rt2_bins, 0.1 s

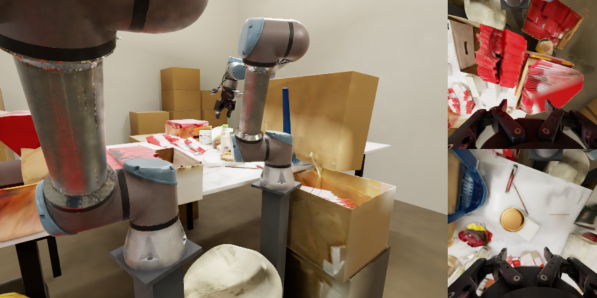R 406 -414 271, 27 1 -96, -2 100 1, 87. L 369 363 440, 50 -2 -86, 4 100 -1, 88. Camera -472 603 385, 63 -74 -21, -76 -65 0

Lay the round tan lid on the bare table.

0 125 129 111 128 134 129 1 128 128 128 128 128 128 0
